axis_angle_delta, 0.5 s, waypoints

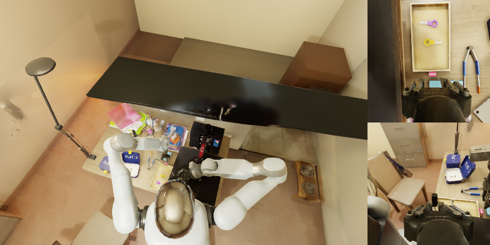R 258 39 251, -3 78 -62, 98 -9 -16, 13. L 458 103 90, 0 -1 -100, 34 94 -1, 39. Camera -101 -20 1455, 56 -2 -83, -2 -100 1

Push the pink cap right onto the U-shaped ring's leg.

right position: 0.0 0.0 0.0; gripper: 0.0
left position: 0.3 0.1 -0.3; rotation: 0.54 -0.02 0.84 1.8; gripper: 4.0
